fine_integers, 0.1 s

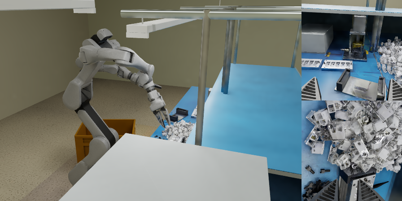R 537 -146 104, 52 -24 -82, 85 8 52, 31. L 337 260 199, 93 0 -36, 1 -100 2, 119. Camera 993 -1658 848, -33 88 -34, 94 35 0
53704,-14580,10380,17905,18192,2774,3103,33655,26015,19935,25776,350,17695,11913

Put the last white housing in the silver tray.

51745,-9629,11137,16753,17322,2557,3106,33655,26016,19935,25776,350,17695,11913
